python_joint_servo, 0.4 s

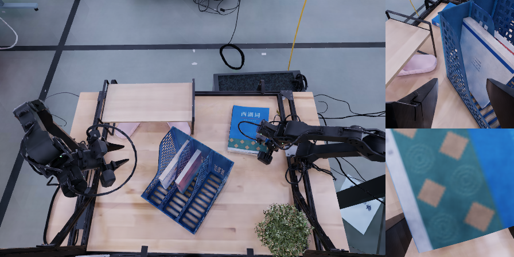R joints -24 57 20 -42 1 6, 64 -320 22, 10 17 -98, 87 -49 0, 79. L joints -46 70 80 -82 -51 -65, -67 217 323, 38 -72 -59, -89 -46 -2, 43. Camera -310 -36 1041, 42 4 -91, 2 -100 -3
right.servo_j([-0.414, 0.992, 0.344, -0.735, 0.021, 0.096])
right.gripper.move(0.079)
left.servo_j([-0.810, 1.213, 1.395, -1.428, -0.895, -1.134])
left.gripper.move(0.043)

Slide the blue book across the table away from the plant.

right.servo_j([-0.573, 0.959, 0.305, -0.632, -0.033, -0.091])
right.gripper.move(0.078)
left.gripper.move(0.044)
